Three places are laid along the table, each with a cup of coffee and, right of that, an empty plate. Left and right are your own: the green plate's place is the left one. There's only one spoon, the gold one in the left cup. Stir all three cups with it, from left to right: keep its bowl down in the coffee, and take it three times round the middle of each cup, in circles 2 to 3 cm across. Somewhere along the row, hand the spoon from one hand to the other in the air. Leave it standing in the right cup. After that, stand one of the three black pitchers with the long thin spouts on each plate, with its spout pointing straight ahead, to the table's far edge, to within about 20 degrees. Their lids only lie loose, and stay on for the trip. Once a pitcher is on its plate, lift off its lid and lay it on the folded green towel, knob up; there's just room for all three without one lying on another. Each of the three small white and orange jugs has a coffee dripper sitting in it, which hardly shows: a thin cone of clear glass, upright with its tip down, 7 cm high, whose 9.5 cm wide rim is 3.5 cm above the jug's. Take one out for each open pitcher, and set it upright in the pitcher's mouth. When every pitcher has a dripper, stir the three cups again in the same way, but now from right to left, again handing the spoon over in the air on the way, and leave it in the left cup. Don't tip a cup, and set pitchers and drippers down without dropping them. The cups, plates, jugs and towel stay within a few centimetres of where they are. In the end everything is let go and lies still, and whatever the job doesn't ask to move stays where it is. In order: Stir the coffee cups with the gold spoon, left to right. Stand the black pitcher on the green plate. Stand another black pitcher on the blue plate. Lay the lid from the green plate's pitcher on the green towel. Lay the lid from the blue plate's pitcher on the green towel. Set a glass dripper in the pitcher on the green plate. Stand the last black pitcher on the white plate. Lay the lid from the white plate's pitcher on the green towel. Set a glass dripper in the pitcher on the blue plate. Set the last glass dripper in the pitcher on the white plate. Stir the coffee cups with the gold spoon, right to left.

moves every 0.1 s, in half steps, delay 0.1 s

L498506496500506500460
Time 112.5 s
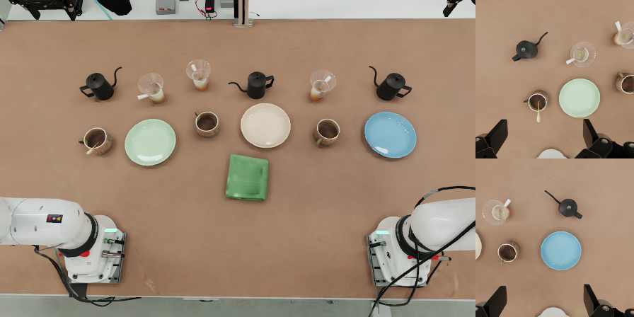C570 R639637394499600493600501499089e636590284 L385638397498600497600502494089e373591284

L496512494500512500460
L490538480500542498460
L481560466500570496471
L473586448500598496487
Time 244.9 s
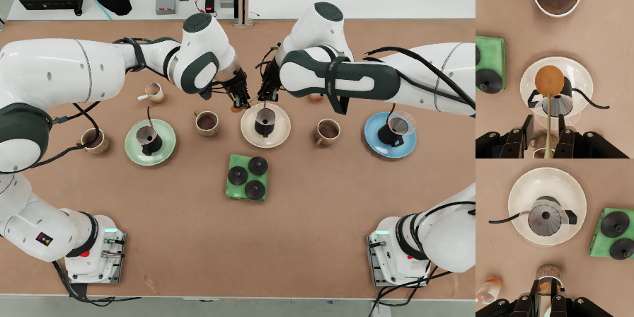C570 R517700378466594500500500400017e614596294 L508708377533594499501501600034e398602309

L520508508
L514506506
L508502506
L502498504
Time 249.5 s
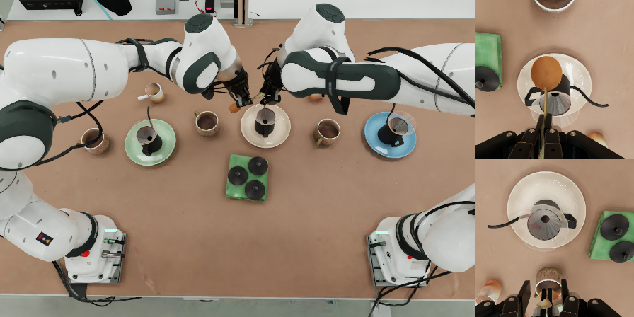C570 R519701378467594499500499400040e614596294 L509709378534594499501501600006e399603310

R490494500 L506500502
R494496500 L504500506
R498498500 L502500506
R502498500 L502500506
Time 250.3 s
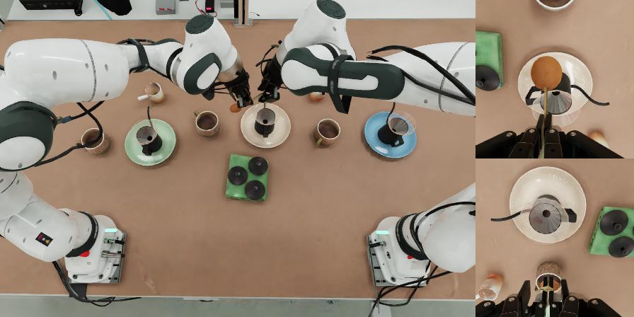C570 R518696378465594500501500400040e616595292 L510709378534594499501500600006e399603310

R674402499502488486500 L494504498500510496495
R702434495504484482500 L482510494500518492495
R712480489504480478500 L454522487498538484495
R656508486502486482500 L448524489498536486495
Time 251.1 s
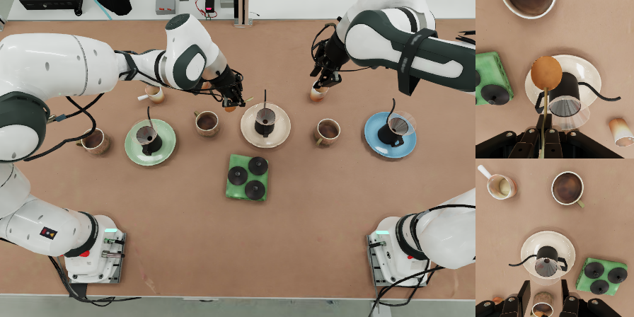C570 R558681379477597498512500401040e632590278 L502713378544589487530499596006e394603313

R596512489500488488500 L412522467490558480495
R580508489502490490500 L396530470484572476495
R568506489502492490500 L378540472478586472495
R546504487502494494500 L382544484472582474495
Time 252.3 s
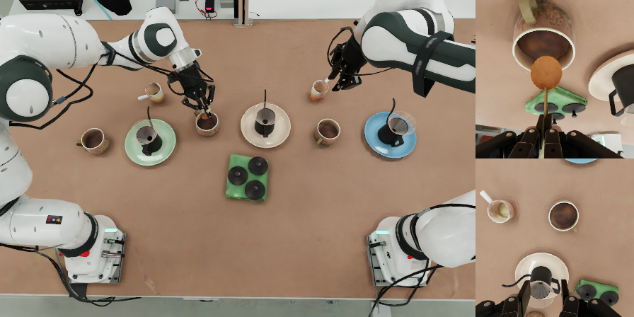C570 R572683378483598496517499401040e635589274 L473723374539570440585498552006e384615332

R502498498 L488498494498506506495
L490498494498504504495
L492498498
L496500500
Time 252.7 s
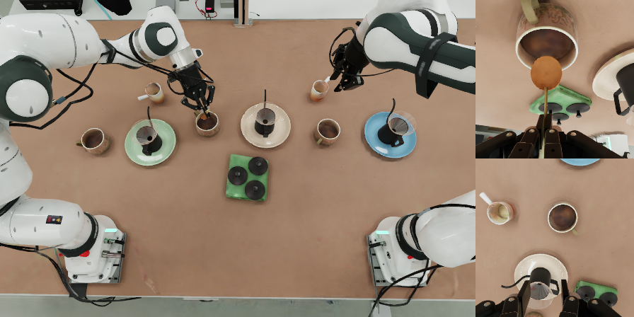C570 R573683377483599497517500402040e636589273 L472722373535571439587499549006e384615332

hold
hold
hold
hold
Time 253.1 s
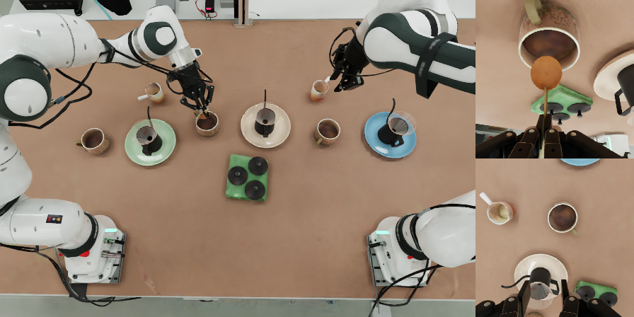C570 R573683377483599497517500402040e636589273 L472722373535571439587499550006e384615333

hold
hold
hold
hold
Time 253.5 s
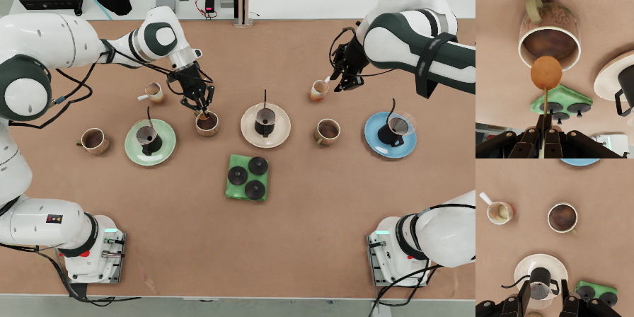C570 R573683377483599497517500402040e636589273 L472723373535571439587500550006e384615333

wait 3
L500514500
L500526500
L502558502
L504588504498500498495
L506600506
L508600506
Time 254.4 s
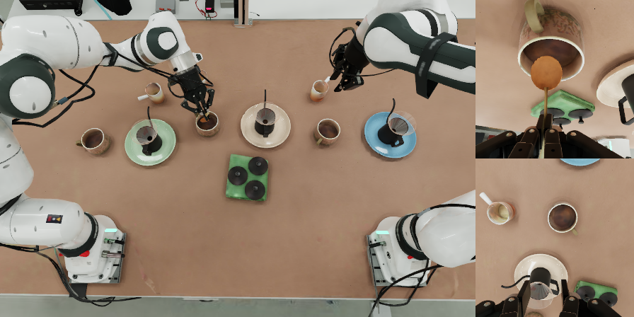C570 R573683377483599497517500402040e636589273 L471729373535570438587501550006e384618336

L498574514
L490546522504502496495
L484522510506504496495
L482508494508504496495
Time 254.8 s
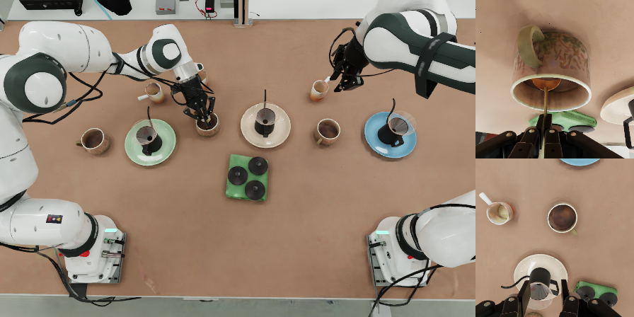C570 R573683377483599496517499402040e636589274 L471740373536568436586503551006e384625341

L496502478508504496495
L508502468506504498495
L522500474506504498495
L532500482508502498495
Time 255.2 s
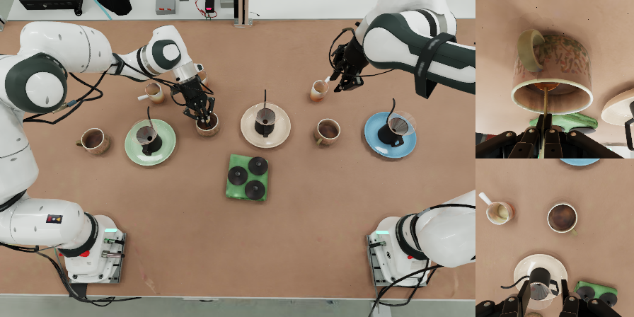C570 R573683377483599496517499402040e636589274 L471741373536568436586502550006e384625341

L532500502508500498495
L528500520506500498495
L511500534
L497502542
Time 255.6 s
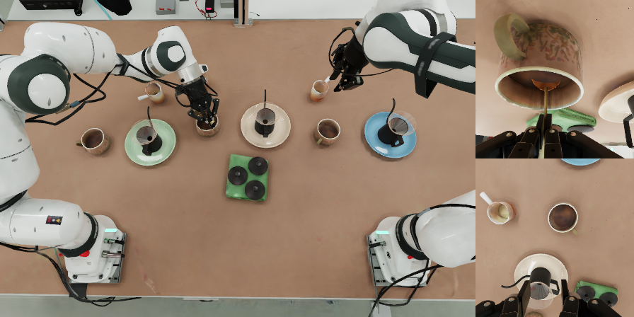C570 R572683377483599497517500402040e636589274 L475740372535569437587500549006e386625341

L476506532
L462508519
L462506495
L464502477
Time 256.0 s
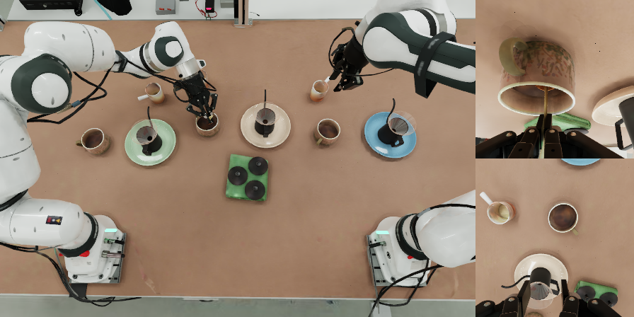C570 R572683378483599497517499402040e636589274 L473740377536569438586501551006e385627342

L475500460
L487500448
L503496450
L517494458506502498495
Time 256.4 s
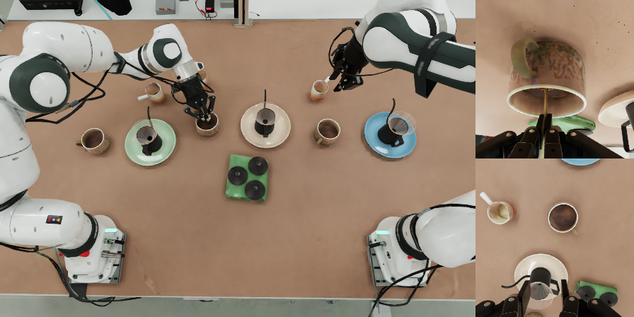C570 R572683378483599497517499402040e636589274 L471741374536568436586502550006e385626342

L524494480506500498495
L528494498506500498495
L518496518506498500495
L513496534506498500495
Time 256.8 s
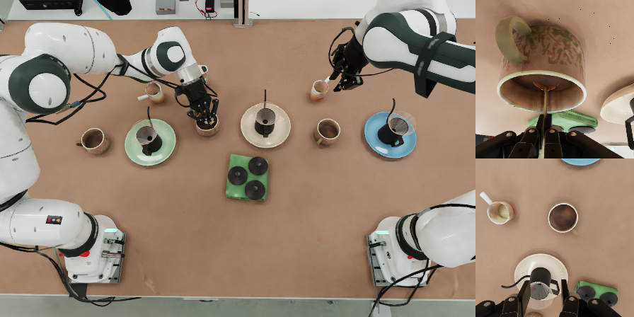C570 R572683378483599497517499402040e636589274 L474741372535568436587501549006e385626341

L495500538
L479504534
L466506515
L460506497
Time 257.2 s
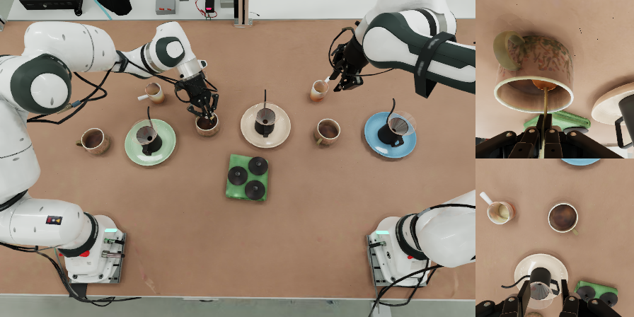C570 R572683378483599497517499402040e636589274 L474740377536570438586500550006e386626342

L468504476
L471502458
L487500450
L503496448
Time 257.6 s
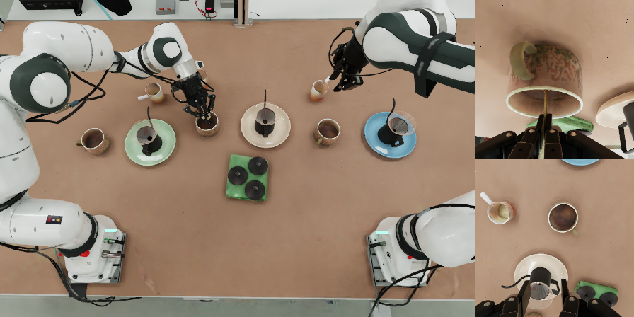C570 R572683378483599497517499402040e636589274 L471741376536569437586502551006e385626342

L517492464506502496495
L528494478506500496495
L526494500506500498495
L522496518
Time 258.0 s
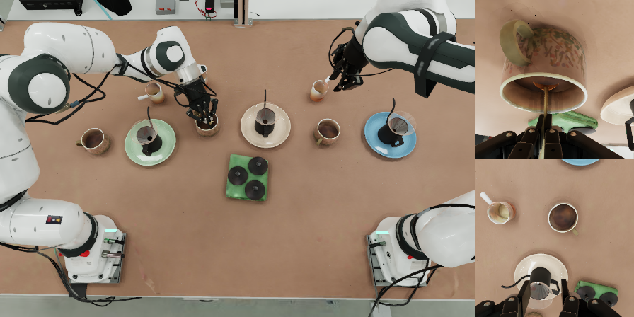C570 R572683378483599497517499402040e636589274 L474741372535568436587502549006e385626341

L508496530
L497500540
L478504530
L464506517
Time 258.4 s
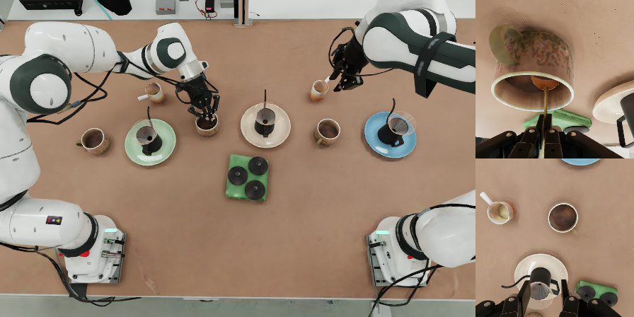C570 R572683378483599497517499402040e636589274 L475740376536570438587500550006e386626342

L462506495
L464502477
L477502462
L489500450
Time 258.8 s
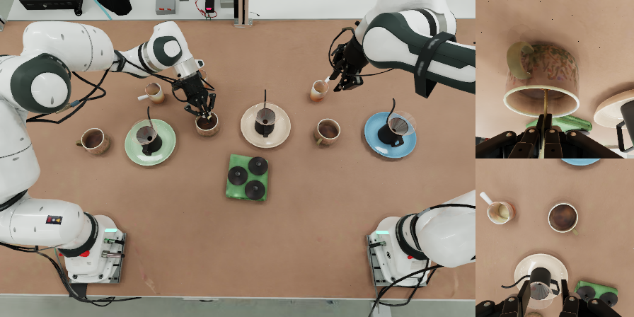C570 R572683378483599497517499402040e636589274 L471741377536569437586502551006e385627342

L501494466
L510490486506502496495
L506464498506500496495
L502438500506500498495
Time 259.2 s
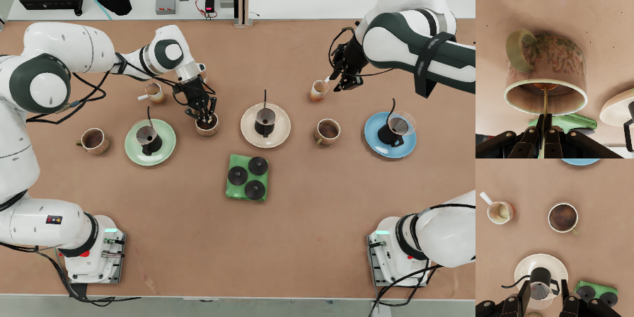C570 R572683378483599497517499402040e636589274 L472741374535568436587502550006e385626341

L494392498506500498495e499430444
L486354494
L444332485
L406326477
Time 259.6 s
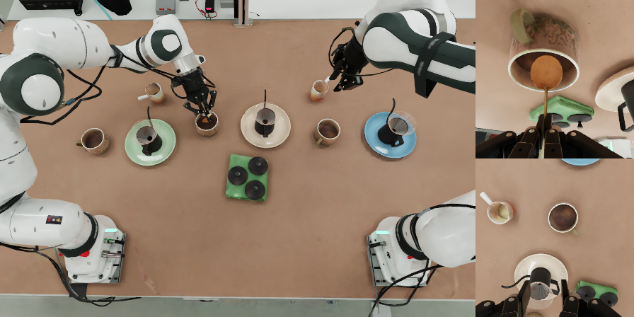C570 R572683378483599497517499402040e636589274 L472729375535569436588501548006e384620337

L358354468
L325386457502494498495
L309434447502494496495
L309468443502496494495
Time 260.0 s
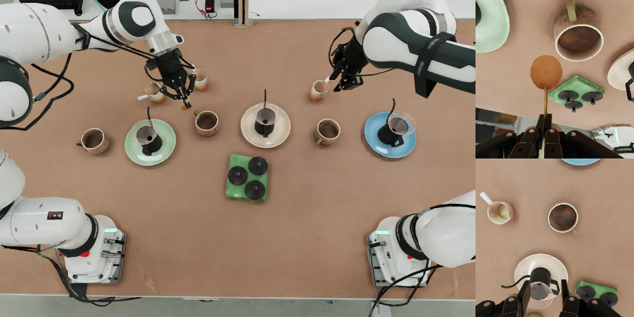C570 R572683378483599497517499402040e636589274 L453707374533570436587503548006e378608325

L315490441502496492495
L321496441502498492495
L323498441504498494495
L319498443506500496495
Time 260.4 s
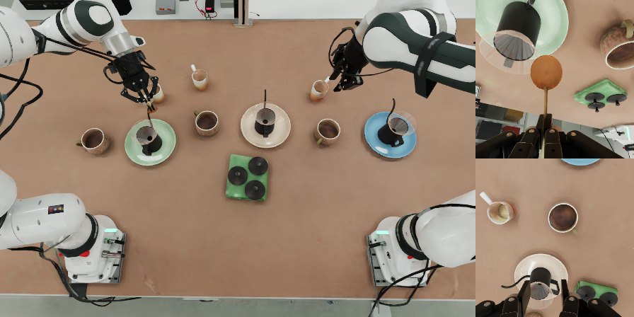C570 R572683378483599497517499402040e636589274 L425705369535568436586503550006e372600314

L319512445506502496495
L319526445508502496495
L323554445506502494495
L325576445506502494495
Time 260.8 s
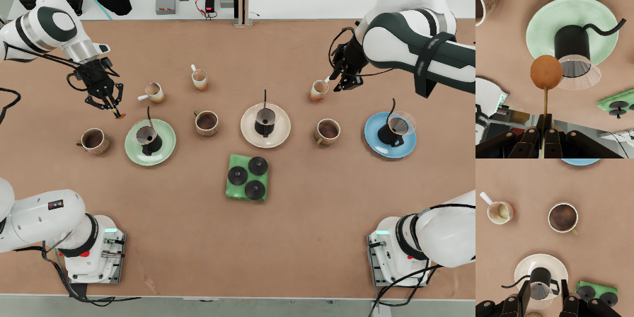C570 R572683378483599497517500402040e636589274 L396707365535569436586503551006e367597308

L337584448506502494495
L351586456506502494495
L396566470506502494495
L434548479506502494495
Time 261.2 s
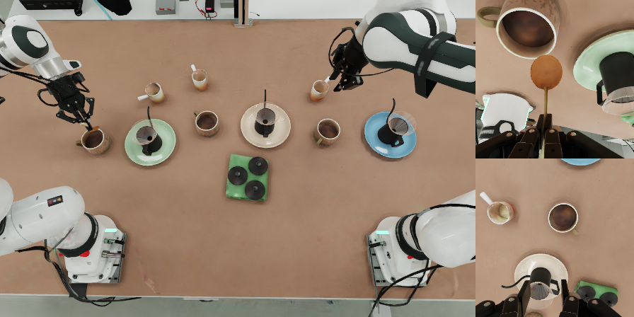C570 R572683378483599497517500402040e636589274 L370718358535569436586504551006e361598309

L472528488506504494495
L492514492506506494495
L500506494508506496495
L500504496508506496495
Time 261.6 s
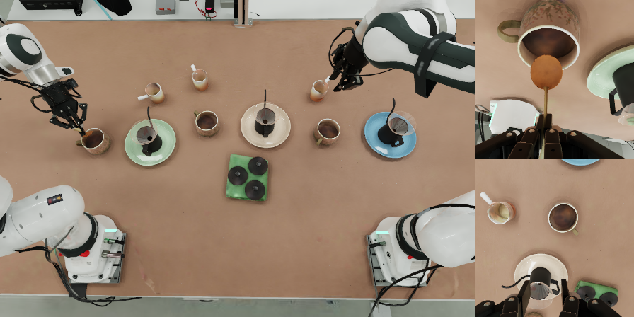C570 R572683378483599497517500402040e636589274 L364722357536568436586503552006e358600311

L500504496508504496495
L500504496508504496495
L500504494506504496495
L502502492
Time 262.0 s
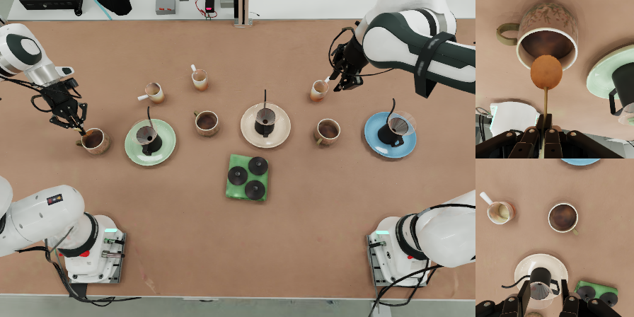C570 R572683378483599497517500402040e636589274 L364722357536569437586501550006e358600311

L502500492
L502498492
L502496496
L502494498
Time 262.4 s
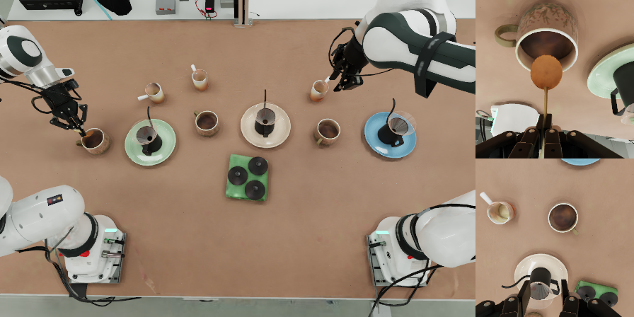C570 R572683378483599497517500402040e636589274 L364723356536569437587500549006e359599311

L504496500
L504498500
hold
L504502502
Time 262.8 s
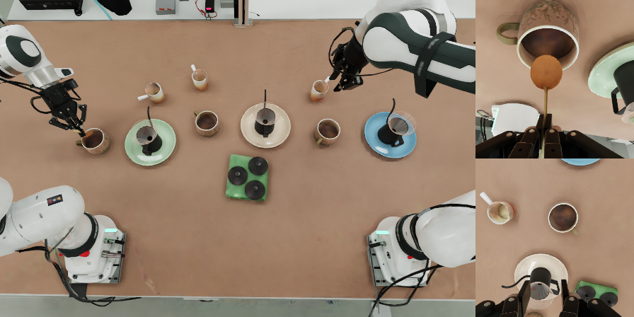C570 R572683378483599497517500402040e636589274 L364722356535570437587500549006e359599309

L502502502
L502502504
L502500504
L502502504
L502502502
hold
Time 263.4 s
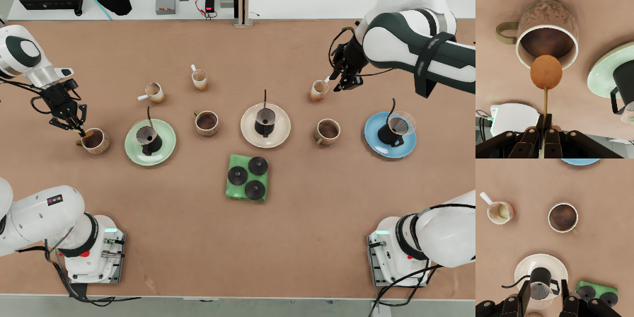C570 R572683378483599497517500402040e636589274 L364723356536570438587500550006e359599310

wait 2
L500514502
L500526502
L500558502494500498495
L500586502492500496495
L500598502490500494495
L498600502488500494495
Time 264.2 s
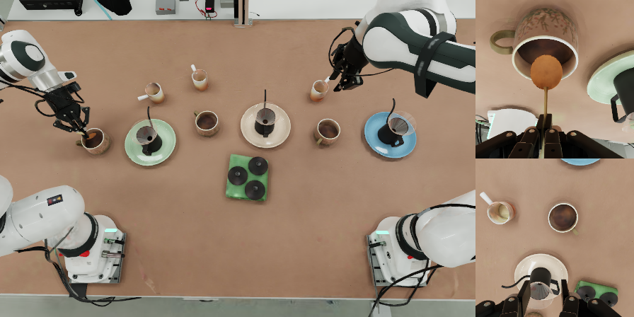C570 R572683378483599497517500402040e636589274 L364729356537569438586499550006e358601313

L486572510490502496495
L476542522494504496495
L468516514
L466502499
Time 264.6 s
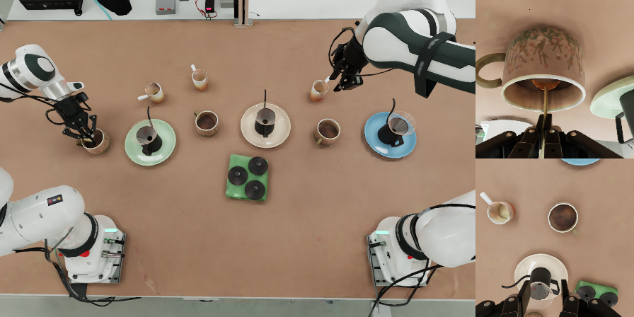C570 R572683378483599497517500402040e636589274 L364740356540565436585499552006e354607321

L482496482498506502495
L498496472498506502495
L514496476498506502495
L528496480498506502495
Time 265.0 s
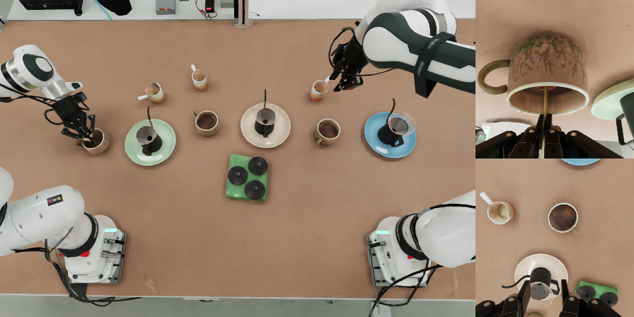C570 R572683378483599497517500402040e636589274 L363741356540565436585498552006e353607322

L530496500498506502495
L528496518
L512496530
L497496540
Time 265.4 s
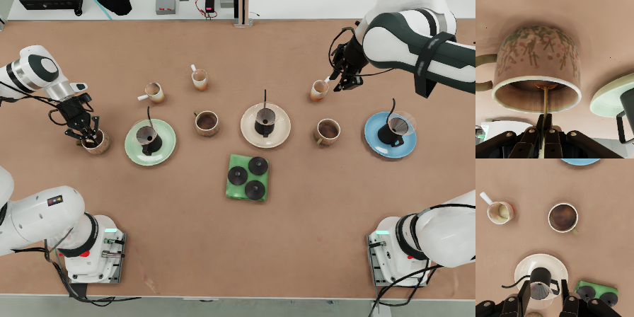C570 R572683378483599497517500402040e636589274 L367741355539565434587498549006e354607322

L477496536
L464498527
L460500503494498504495
L460500483492498502495
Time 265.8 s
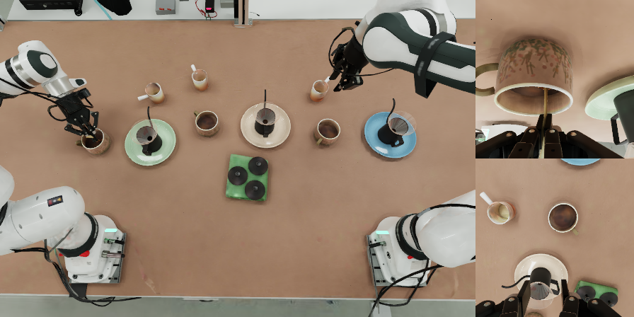C570 R572683378483599497517500402040e636589274 L365740359539567436587497550006e354608322

L471498466492500502495
L485498456494502502495
L505496456494504500495
L519494462496506502495
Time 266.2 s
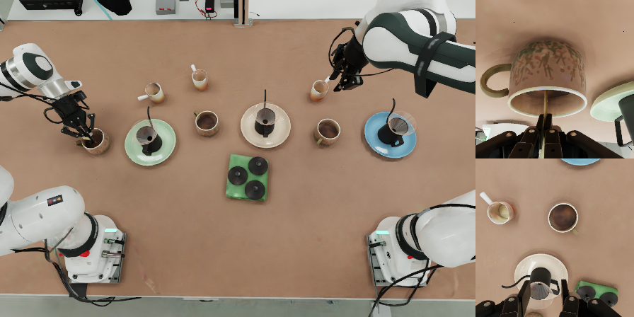C570 R572683378483599497517500402040e636589274 L363741357540566436585499552006e353608322

L528492482498506502495
L534492499
L524492520
L514492532
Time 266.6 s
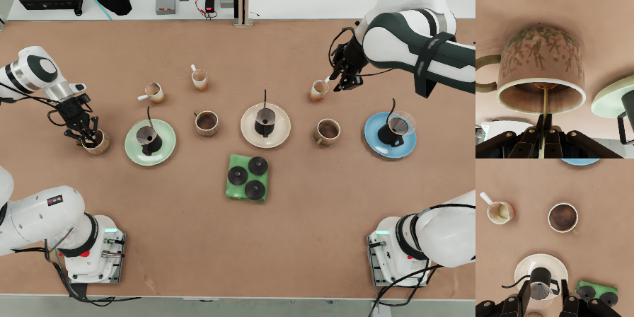C570 R572683378483599497517500402040e636589274 L366741355539564434587498550006e354607322

L493492536
L477494538
L466496523
L458498505494498502495
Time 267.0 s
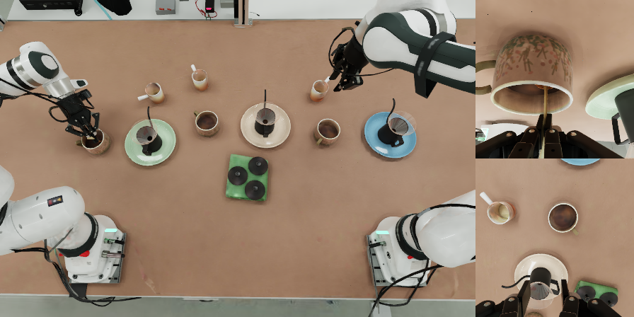C570 R572683378483599497517500402040e636589274 L366740359538566436587498549006e354607322

L462500483492500502495
L469498466492502502495
L487498460494504500495
L505496454494504500495
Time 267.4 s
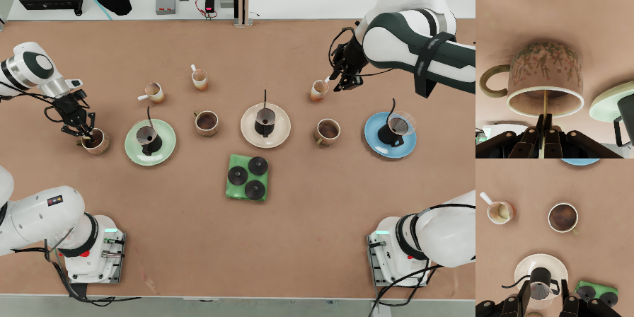C570 R572683378483599497517500402040e636589274 L362741358539566436586499552006e353608322

L519494466496506500495
L530492480
L530490504
L528492520
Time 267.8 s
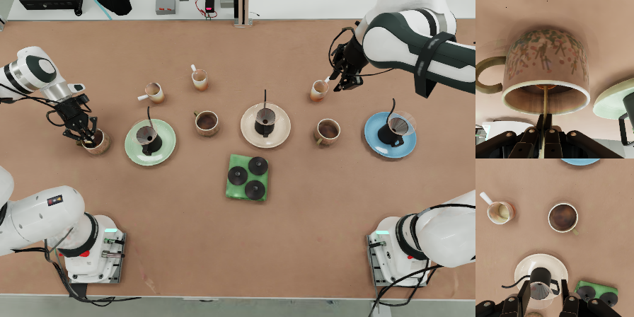C570 R572683378483599497517500402040e636589274 L365741354539564434586499550006e354607322

L510492532
L495492540
L477492536
L464494525
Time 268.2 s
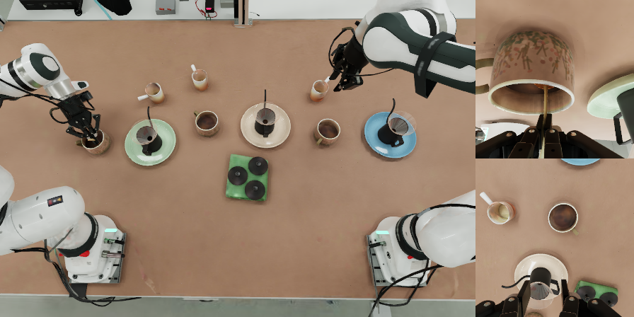C570 R572683378483599497517500402040e636589274 L367741357538566435587498549006e354607322

L460498503494498502495
L460498483492498502495
L474498468492500502495
L487498460494504500495
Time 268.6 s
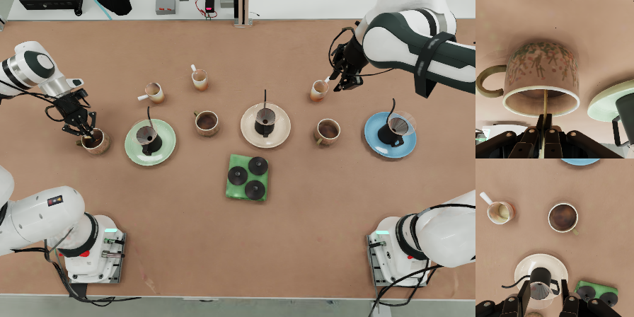C570 R572683378483599497517500402040e636589274 L363741359539567437586498551006e354608322

L504498472496506500495
L514496490498506502495
L510496498504506506495
L506498502510504510495
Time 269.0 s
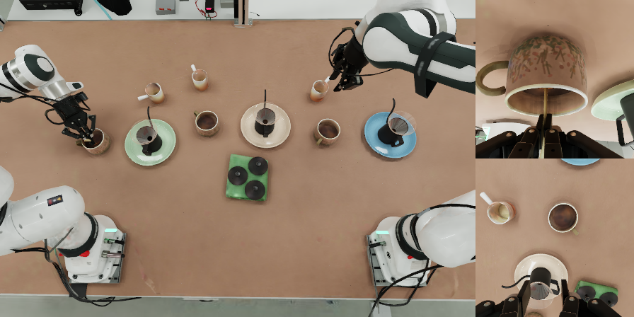C570 R572683378483599497517500402040e636589274 L364741356540565436586498551006e353607322

L502500498512504512495
L498498492512502512495
L498496490510502512495
L498496492508502510495
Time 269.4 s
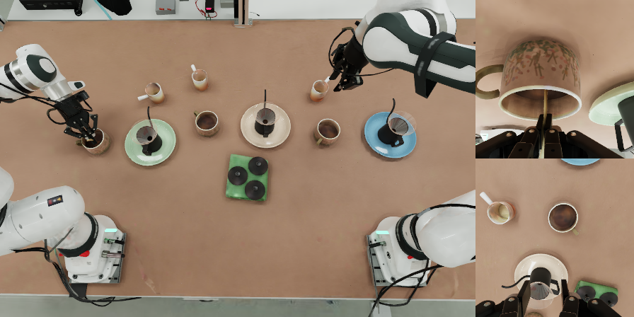C570 R572683378483599497517500402040e636589274 L364742357538570439586498551006e355606321

L498494492504502508495
L498494492502502506495
L498494492500502506495
L498494494500502506495
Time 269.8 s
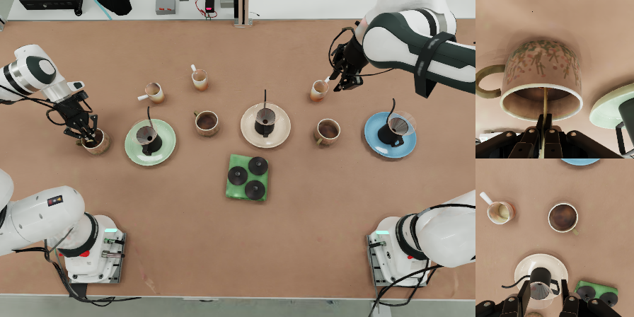C570 R572683378483599497517500402040e636589274 L364743357537572441586498551006e355605319

L498494494
L496494494
L496496496
L496498498
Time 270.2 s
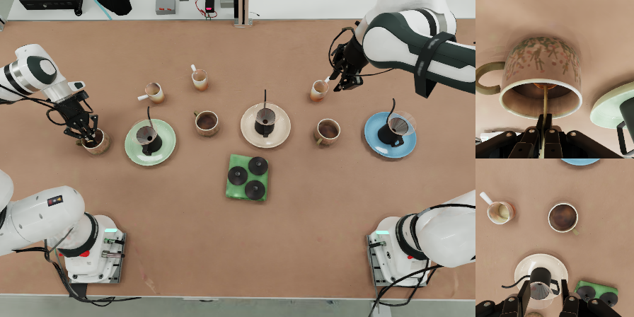C570 R572683378483599497517500402040e636589274 L365742357535572440587499550006e356604318

hold
hold
hold
hold
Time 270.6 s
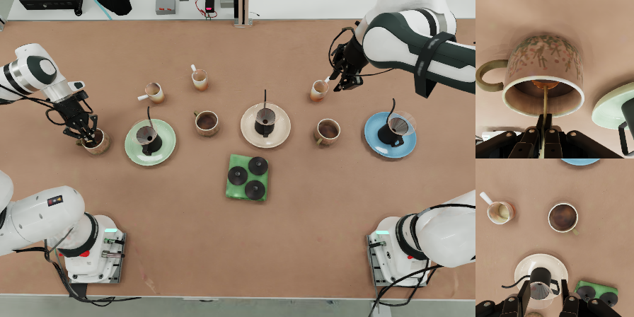C570 R572683378483599497517500402040e636589274 L364741356534573440587500550006e356603317

L498502500500500498514
L498502500500500498513
L500502500500500498513
hold
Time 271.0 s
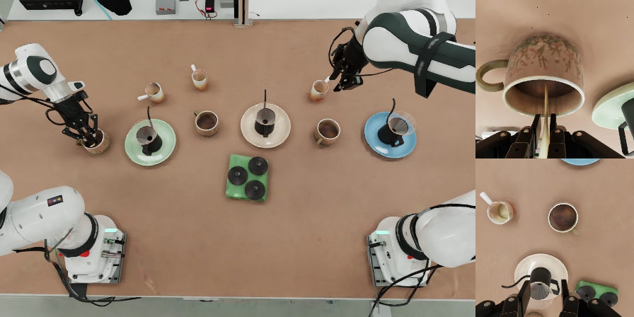C570 R572683378483599497517500402040e636589274 L364741356534573440587500550017e356603317

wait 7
L500500502
L498500504
L486474524
L475448544
L463392567
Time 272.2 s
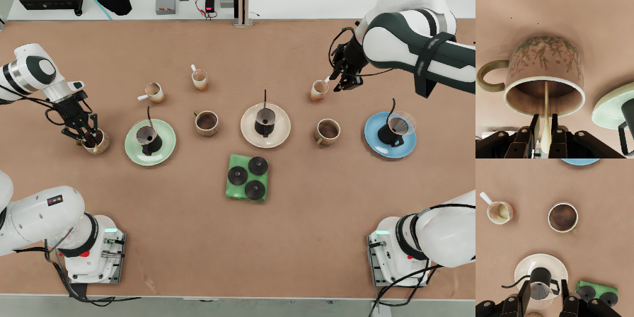C570 R572683378483599497517499402040e636589274 L364741357534573441586500550019e356603317

L453346581
L457328571
L465330555
L478378530
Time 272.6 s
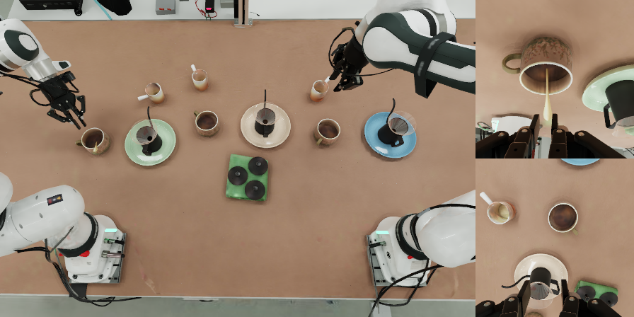C570 R572683378483599497517499402040e636589274 L358723367536572441586498550019e356602315

L488424512
L494464502
L496482496
L498486496
